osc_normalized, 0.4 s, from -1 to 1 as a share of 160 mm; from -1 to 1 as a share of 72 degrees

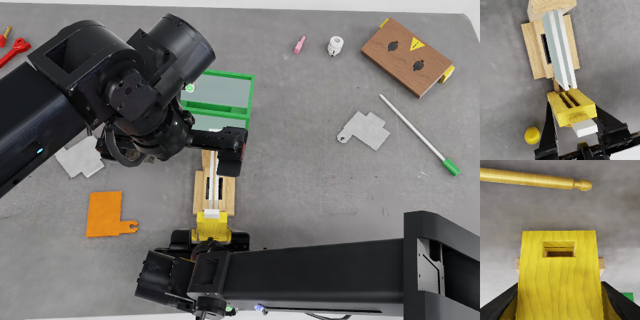R 207 7 46, 69 -4 -73, 6 100 0, 48. L 252 38 215, 12 -26 -96, -26 -94 22, 113. Camera 1 4 704, 46 -7 -89, -4 -100 5

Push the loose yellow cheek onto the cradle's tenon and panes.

[0.002, -0.001, -0.001, 0.000, 0.000, 0.000, 0.95, 0.076, -0.038, -0.070, 0.021, -0.010, 0.028, -0.75]
